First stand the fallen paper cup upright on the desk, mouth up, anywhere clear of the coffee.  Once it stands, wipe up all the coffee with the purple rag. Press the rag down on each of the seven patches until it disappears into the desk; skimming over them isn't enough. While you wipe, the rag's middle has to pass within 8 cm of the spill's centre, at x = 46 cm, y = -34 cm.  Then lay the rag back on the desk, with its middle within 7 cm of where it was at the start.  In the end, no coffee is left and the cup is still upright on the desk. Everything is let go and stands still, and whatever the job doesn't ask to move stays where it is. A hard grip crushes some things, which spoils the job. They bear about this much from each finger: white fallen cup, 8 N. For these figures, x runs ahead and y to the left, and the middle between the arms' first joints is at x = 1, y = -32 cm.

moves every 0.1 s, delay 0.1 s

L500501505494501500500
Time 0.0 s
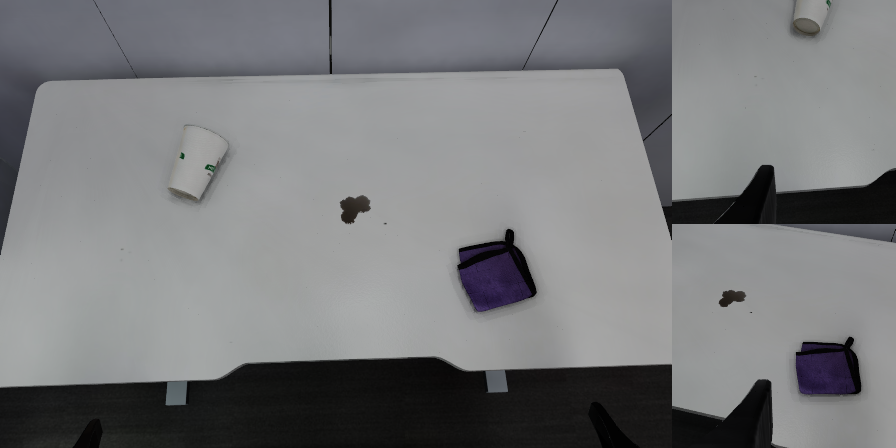C569 R572622258481555581597497525100 L433627251504566575600499496100

L501501511487502501500
L502502519481502501500
L502501524479503502500
L502502531479504502500
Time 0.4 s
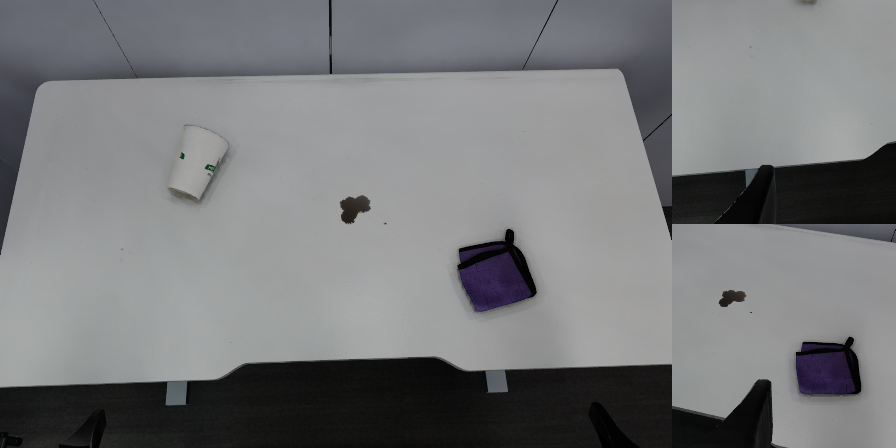C569 R572622258481555581597497525100 L433629254505578563600498495100

L503503536478504502500
L504506540480504501500
L505508542482504501500
L504510544485504501500
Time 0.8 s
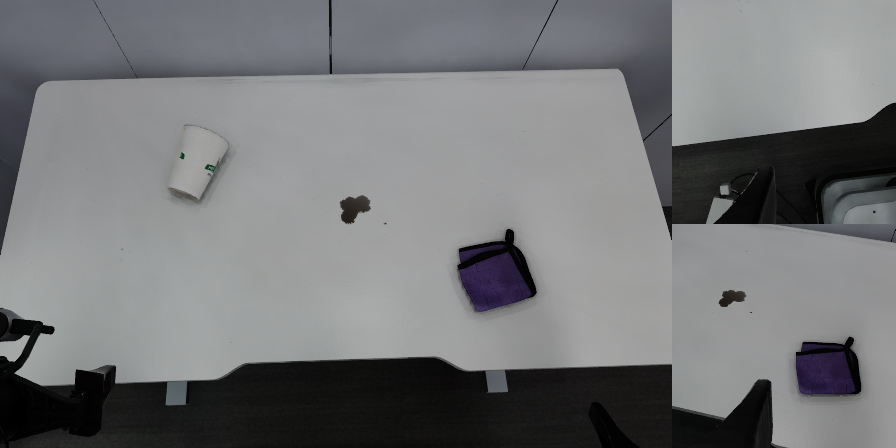C569 R572622258481555581597497525100 L433631265506592539600497492100

L505511544487504501500
L505512544489503501500
L505513544491503501500
L505514543493503501500
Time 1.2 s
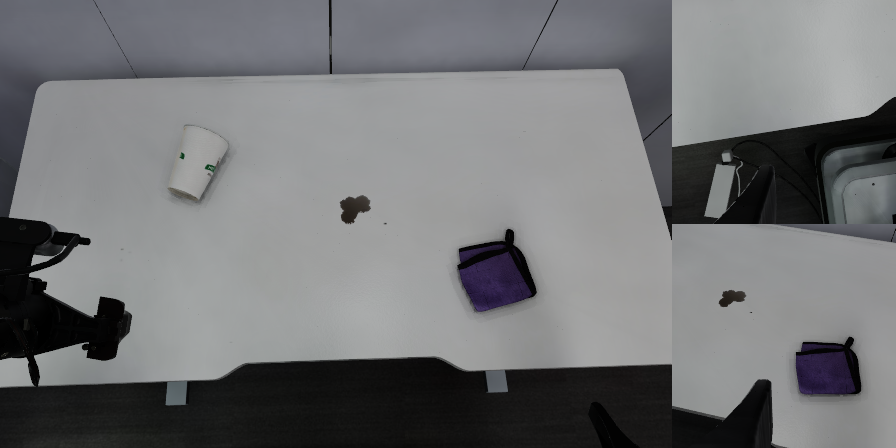C569 R572622258481555581597497525100 L434635278506597522599496489100

L504515543494503501500
L504515543496504501500
L504516543497504501500
L504517543498504501500
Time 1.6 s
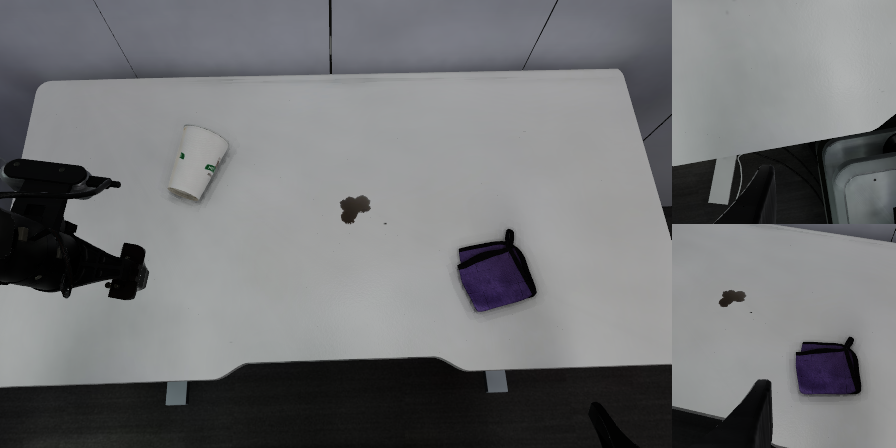C569 R572622258481555581597497525100 L434641292506599513599496487100

L504517542499503500500
L504518542
L505518542501503500500
L505519542501503500500
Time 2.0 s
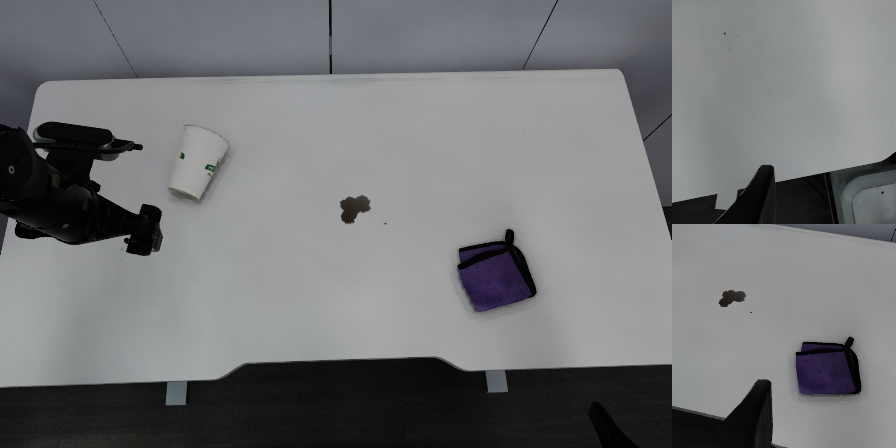C569 R572622258481555581597497525100 L434647305506599510599496484100

L505519542501503500500
L506519541502503500500
L506519541503503500500
L506520541504503500500
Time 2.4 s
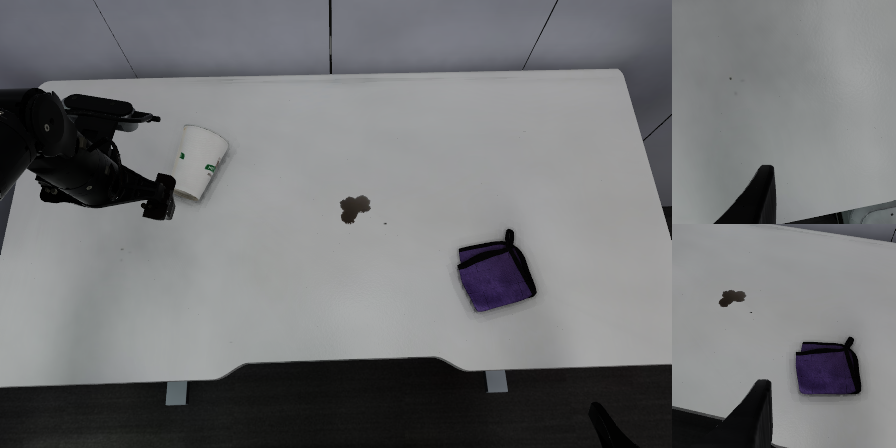C569 R572622258481555581597497525100 L435654318505599511598497482100

L506521541504503500500
L506521541504503500500
L506521540504503500500
L506522540505503500500
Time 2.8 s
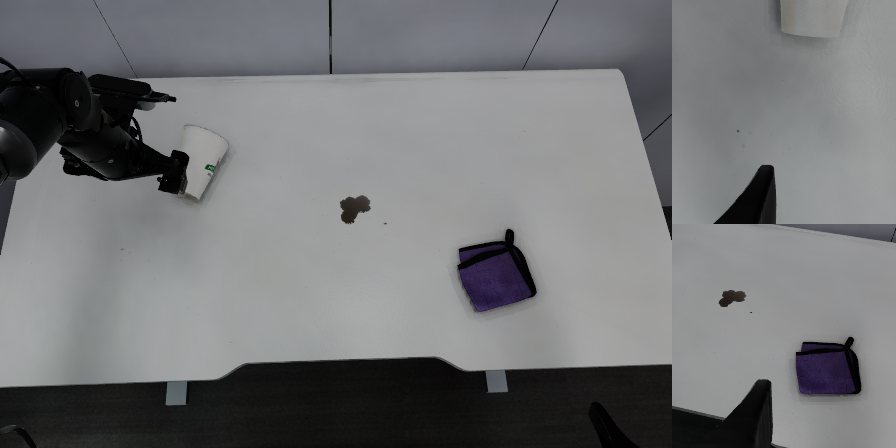C569 R572622258481555581597497525100 L435661331505599513598497479100

L506523539506503500500
L506524539506504500500
L506523537506504500500
L506516526504503500500
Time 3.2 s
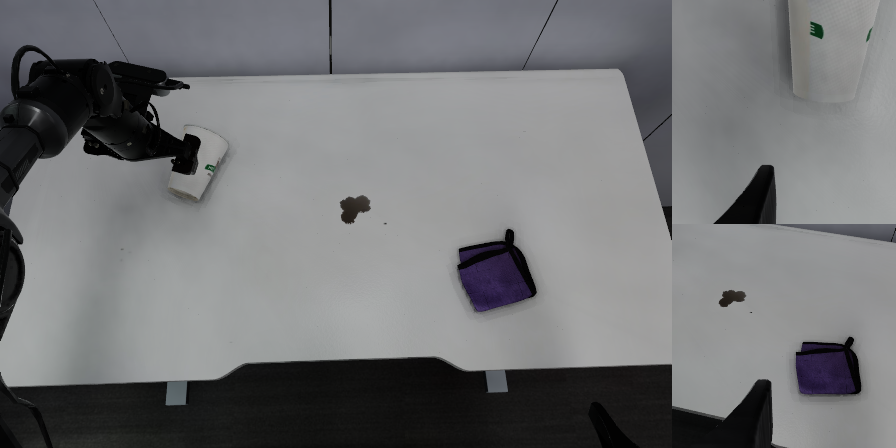C569 R572622258481555581597497525100 L436669343505598518597499476100

L506514522504502500500
L506513520504502500500
L505513520505503500500
L505512517504503500500
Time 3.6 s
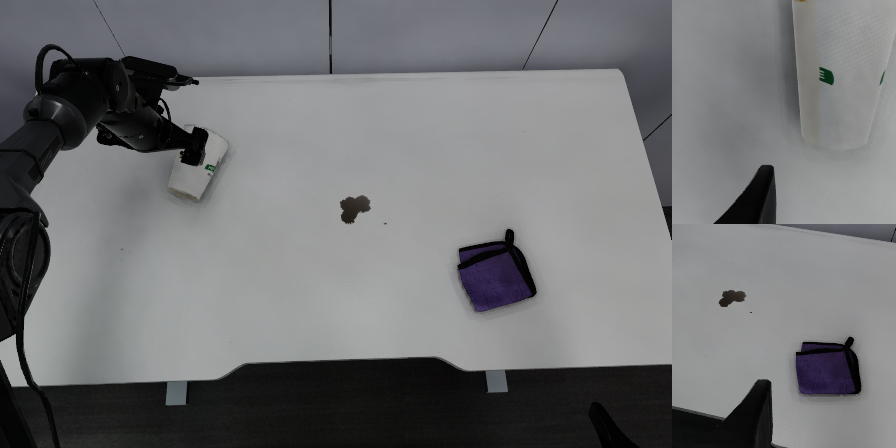C569 R572622258481555581597497525100 L436675350505598521597500474100

L504510514504503500500
L504508512503502500500
L504507510503502500500
L504507509
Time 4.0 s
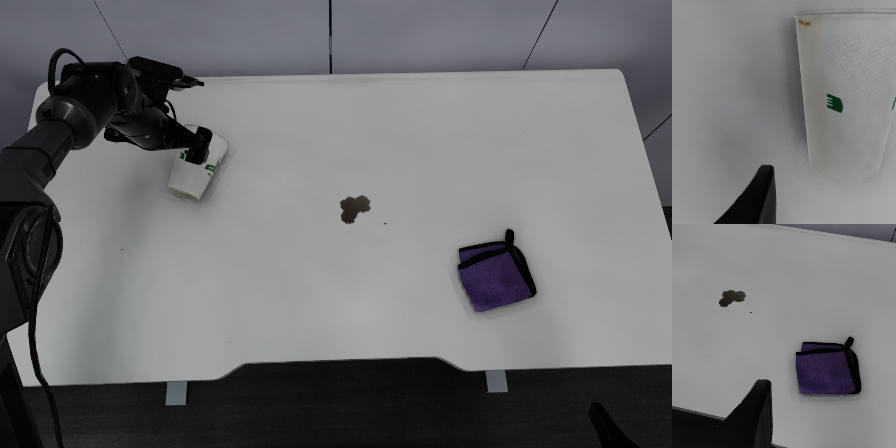C569 R572622258481555581597497525100 L436679354505597523596501472100

L504507509503502500500
L505506509503502500500
L505505508
L504503506
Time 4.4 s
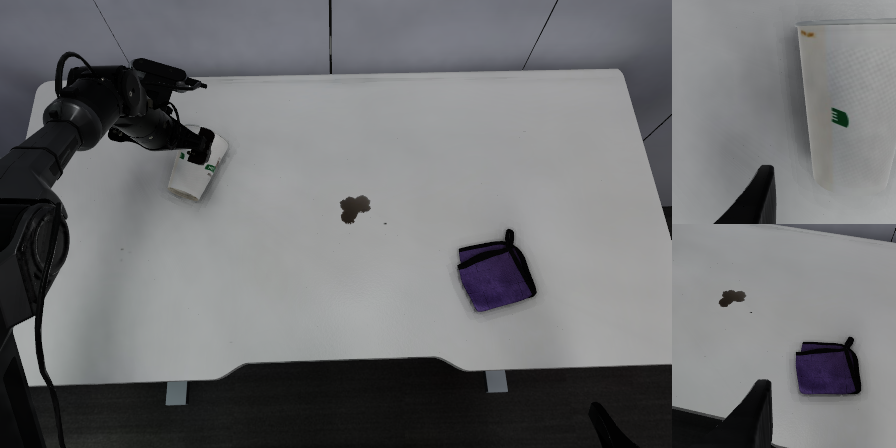C569 R572622258481555581597497525100 L437682355505597524596502471100

L504500505
L504499504
L504499504
L503499503
L503499503
L503499503
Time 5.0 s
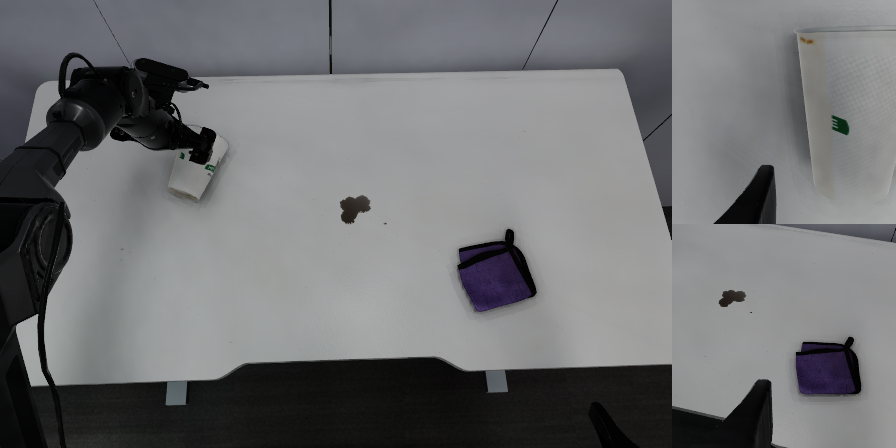C569 R572622258481555581597497525100 L437682356505597525596502471100

L502499502
hold
hold
hold
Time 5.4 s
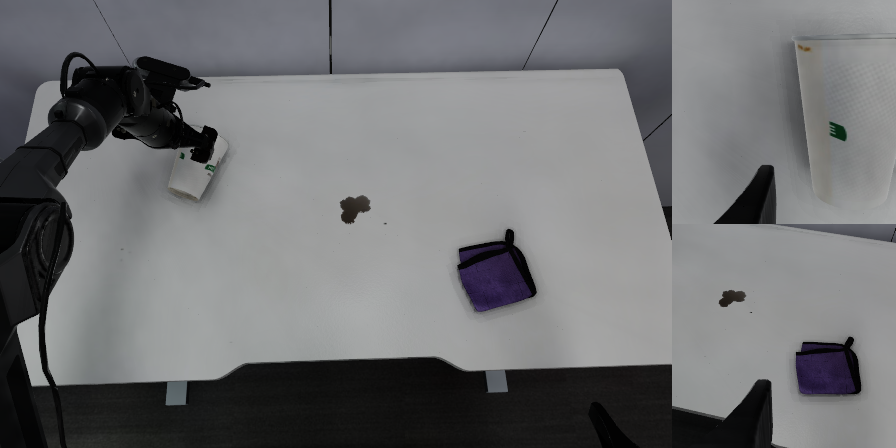C569 R572622258481555581597497525100 L437682357505596526595503470100

L501508503498500500500
L502515507496500500500
L503524509494500500500
L504530507491500500500
L503534506490500500500
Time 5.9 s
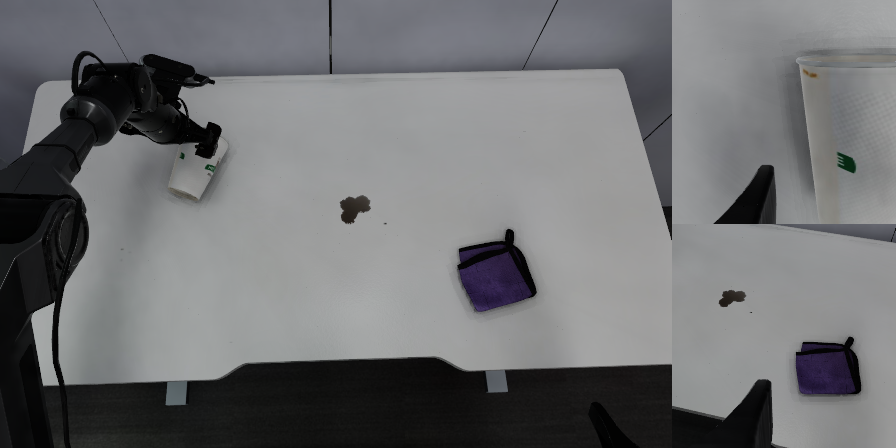C569 R572622258481555581597497525100 L438687361506597525595502470100

L503534503490499500500
L502523500492499500500
L502520498494499500500
L501517499496499500500
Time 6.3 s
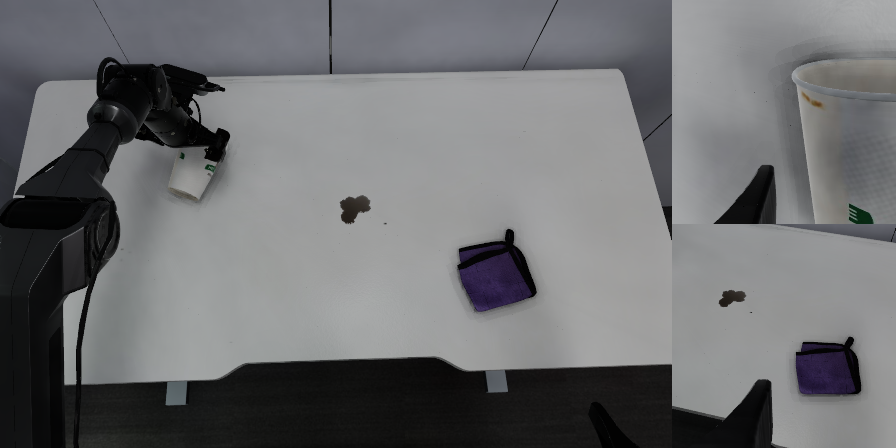C569 R572622258481555581597497525100 L439697364506598517595500469100

L501517500497499500500
L501515498497499500500
L500509497
L500507496
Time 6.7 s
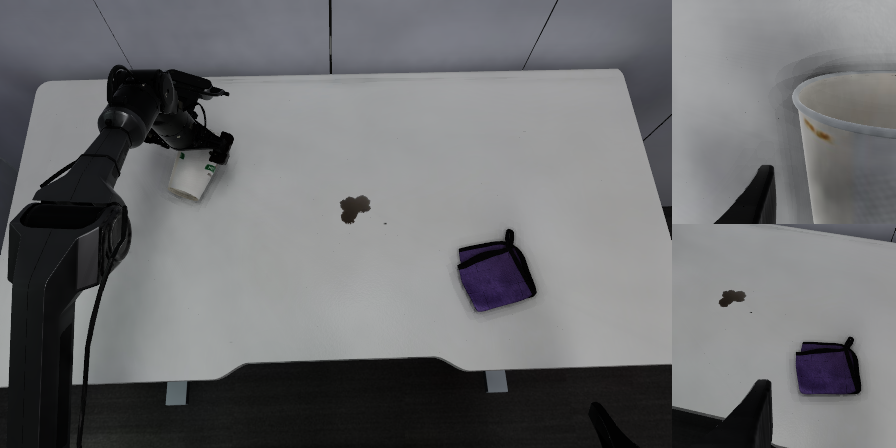C569 R572622258481555581597497525100 L439703365506598516595500469100

L500507497
L500508498
L500509497
L501510497
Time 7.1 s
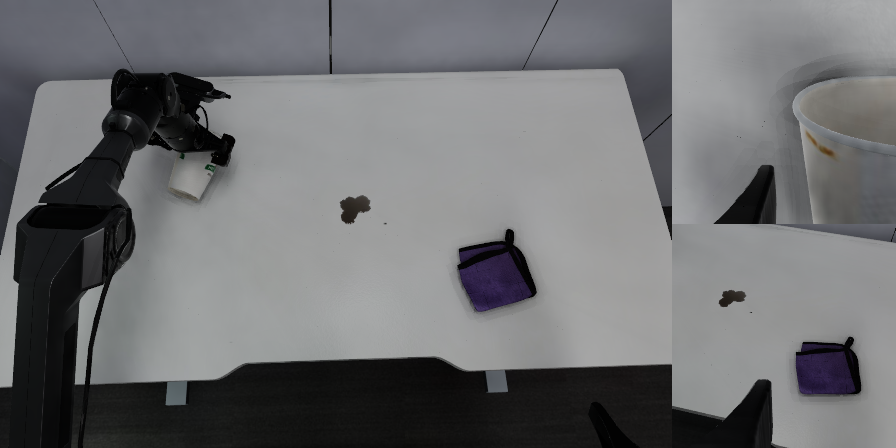C569 R572622258481555581597497525100 L439705366506598516595500469100

L501507496
L500504496
L500502496
L499501496
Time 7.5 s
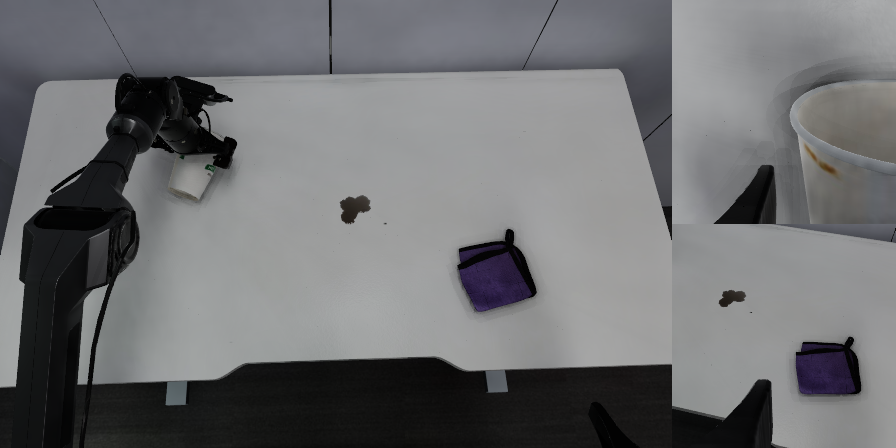C569 R572622258481555581597497525100 L440707366506599516595499469100

L499500496
L499500495
L499500496
L499500498
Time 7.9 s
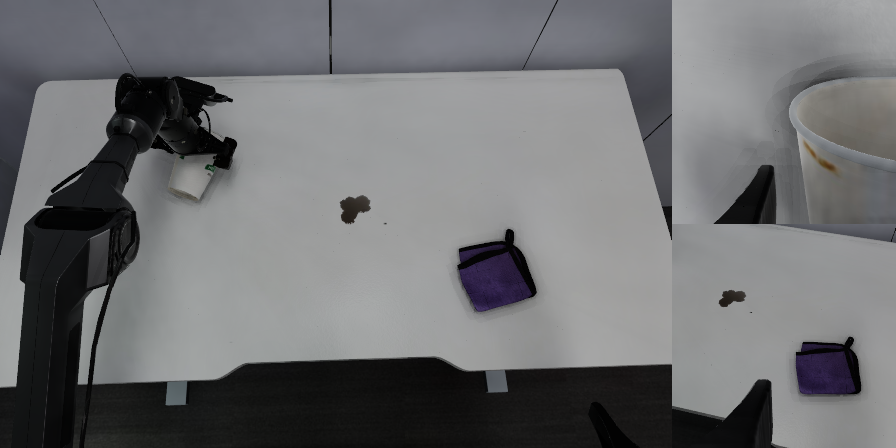C569 R572622258481555581597497525100 L440707365506599515595499469100

hold
hold
hold
hold
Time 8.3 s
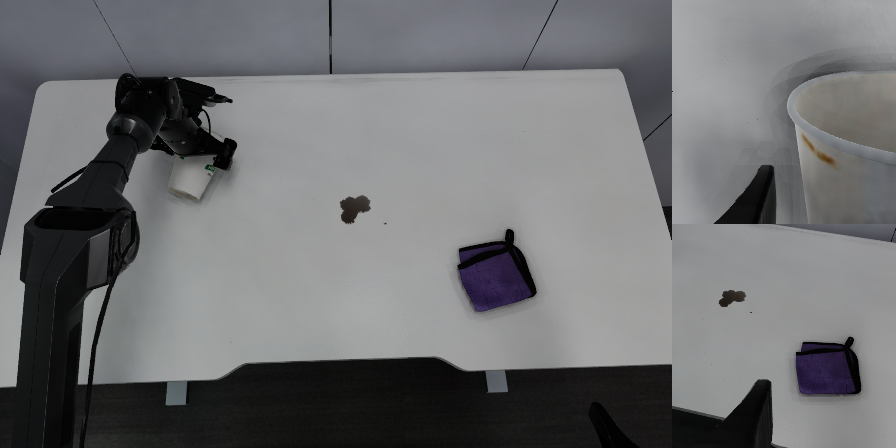C569 R572622258481555581597497525100 L440707365506599514595499470100

hold
L500500500500500500476
L500500500500500500475
L500500500500500500488
hold
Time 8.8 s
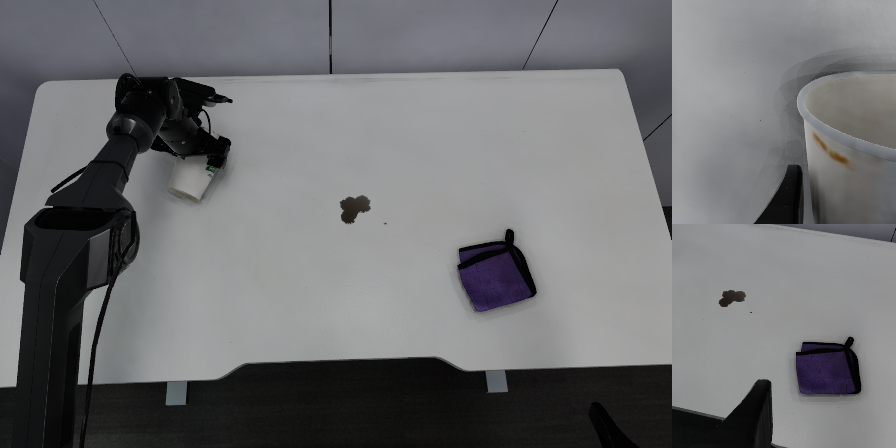C569 R572622258481555581597497525100 L440707365506599514595499470078

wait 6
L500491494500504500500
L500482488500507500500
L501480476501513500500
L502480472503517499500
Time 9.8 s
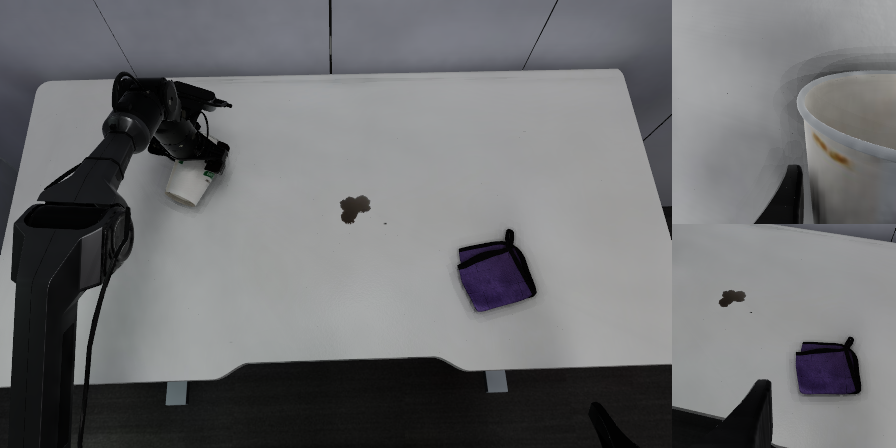C569 R572622258481555581597497525100 L440705360506599510594498466078

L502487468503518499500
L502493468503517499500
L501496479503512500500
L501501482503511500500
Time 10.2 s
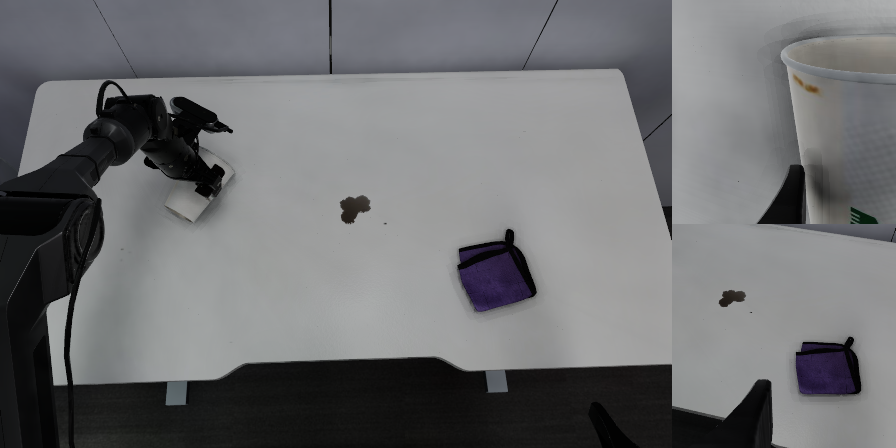C569 R572622258481555581597497525100 L441701348509599509586497449076

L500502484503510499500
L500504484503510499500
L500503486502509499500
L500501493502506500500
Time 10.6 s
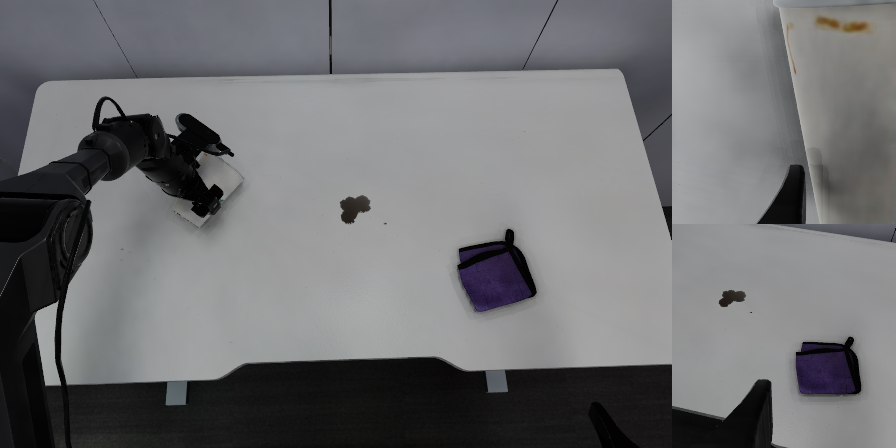C569 R572622258481555581597497525100 L442703342511599509579497439076

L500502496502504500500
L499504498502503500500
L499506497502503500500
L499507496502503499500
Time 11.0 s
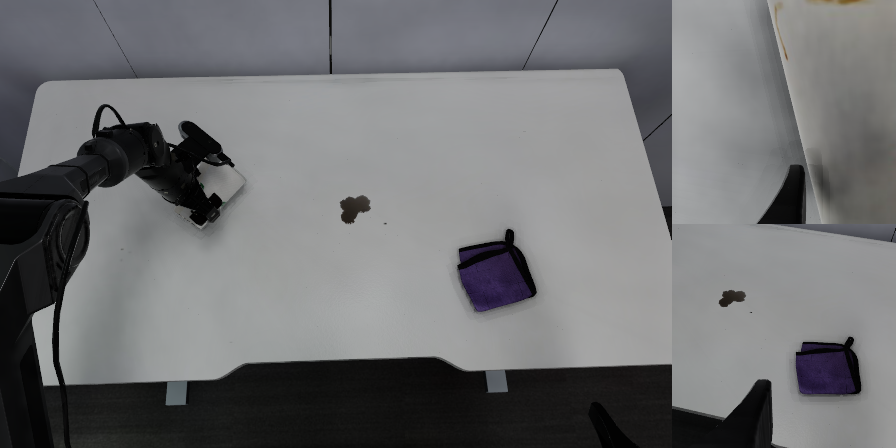C569 R572622258481555581597497525100 L442704340511599509576497435076

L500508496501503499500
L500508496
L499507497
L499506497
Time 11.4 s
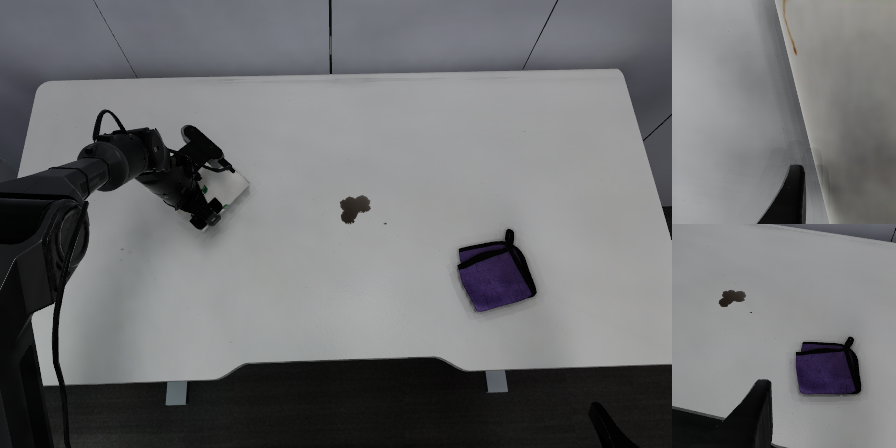C569 R572622258481555581597497525100 L442705339512599510574497433076

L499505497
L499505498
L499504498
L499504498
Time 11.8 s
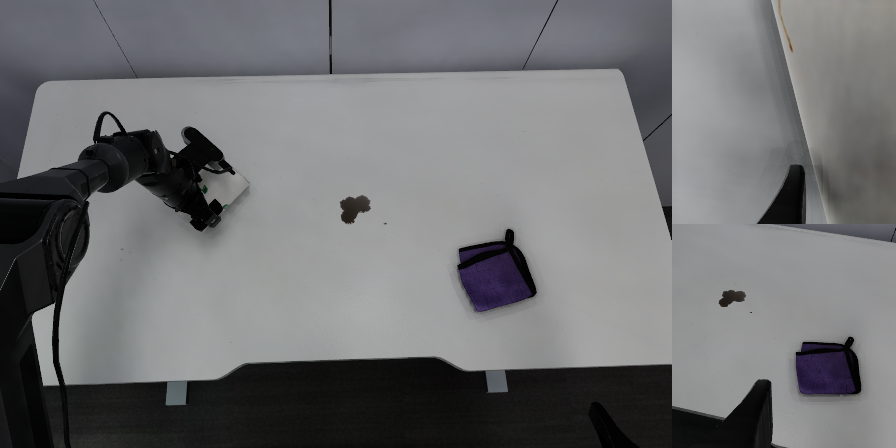C569 R572622258481555581597497525100 L442705339512599510574497433076

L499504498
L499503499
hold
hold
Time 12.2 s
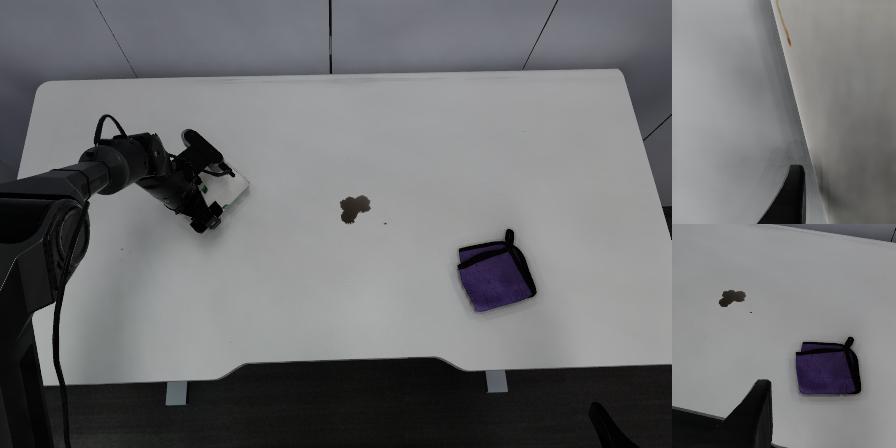C569 R572622258481555581597497525100 L442706338512599510574497433076

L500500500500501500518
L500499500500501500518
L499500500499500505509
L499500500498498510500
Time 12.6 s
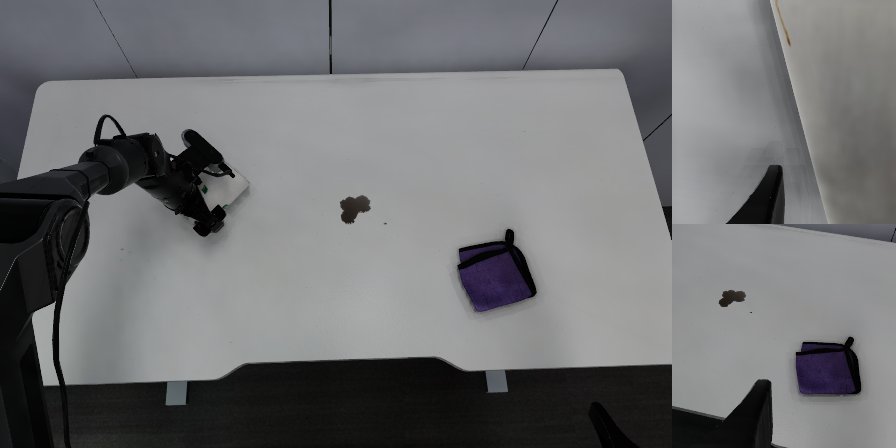C569 R572622258481555581597497525100 L442706338512599510574497433093

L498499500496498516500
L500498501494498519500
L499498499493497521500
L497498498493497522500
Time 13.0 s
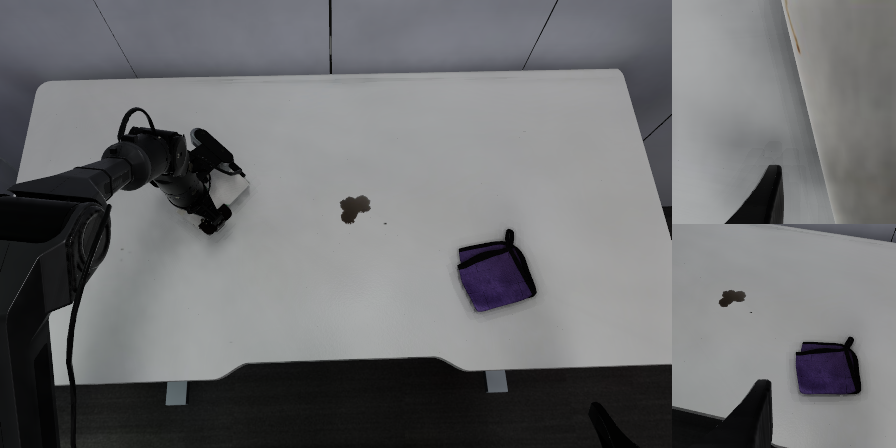C569 R572622258481555581597497525100 L441707339496600506575506434094

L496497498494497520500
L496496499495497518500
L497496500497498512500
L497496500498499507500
